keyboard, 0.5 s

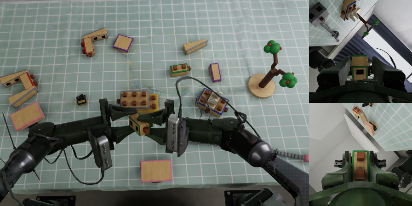R -30 637 201, -96 21 17, 4 74 -67, 31. L -56 653 218, 94 19 28, -5 -74 67, 44. Camera 856, 0 93 38, 100 0 0

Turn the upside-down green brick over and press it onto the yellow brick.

R> d1 f1 x31 L> a5 r5 s5 z2
